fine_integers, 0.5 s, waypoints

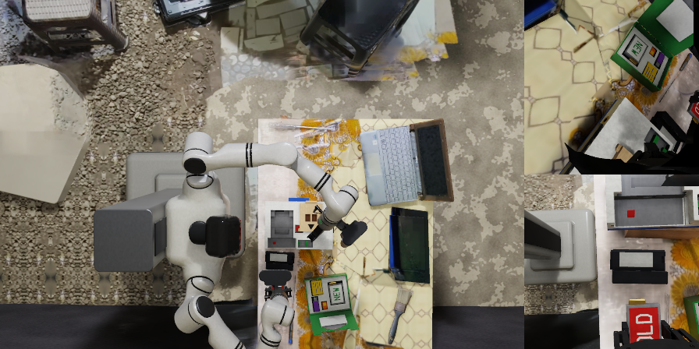R 239 -229 76, 0 -1 -100, 100 0 0, 47. L 357 -41 122, -20 -45 -87, -70 -55 45, 0. Camera 201 215 1998, -1 -3 -100, 100 0 -1
23941,-22870,7595,22183,22126,-172,4736,35732,-4128,12162,23936,-10763,56,0

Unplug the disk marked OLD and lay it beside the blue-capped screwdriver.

24121,-23877,2242,22277,22156,102,3382,35713,-4116,12144,23927,-10771,38,0
